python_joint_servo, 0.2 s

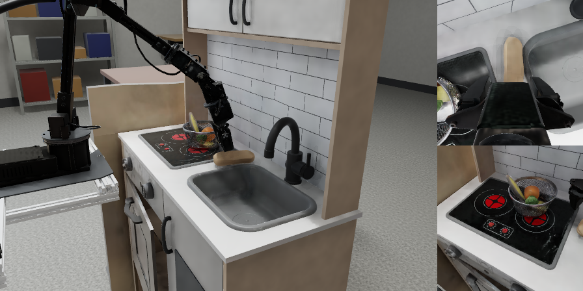R joints -24 10 26 5 34 -9, 318 -142 57, 30 -12 -95, -33 -94 2, 56. Camera -92 -830 341, 47 81 -35, 87 -50 0
arm.servo_j([-0.427, 0.170, 0.454, 0.080, 0.596, -0.158])
arm.gripper.move(0.056)

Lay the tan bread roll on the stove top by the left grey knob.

arm.servo_j([-0.440, 0.176, 0.438, 0.090, 0.587, -0.161])
